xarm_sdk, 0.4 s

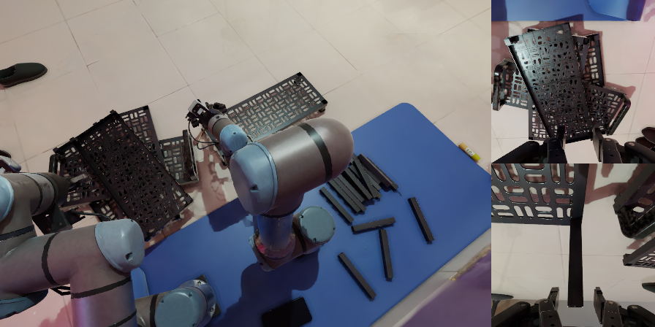R 577 -124 203, 87 1 -50, -1 100 1, 45. L 377 290 421, 45 2 -89, 1 100 3, 36. Camera -2 24 1003, 34 -20 -92, -51 -86 0
right.set_servo_cartesian([577.2, -124.4, 203.1, 178.9, 59.9, 179.6])
right.set_gripper_position(441)
left.set_servo_cartesian([377.4, 290.1, 421.4, 178.2, 26.9, 178.4])
left.set_gripper_position(351)

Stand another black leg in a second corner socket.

right.set_servo_cartesian([567.0, -124.6, 213.3, 178.6, 59.8, 179.4])
right.set_gripper_position(443)
left.set_gripper_position(354)
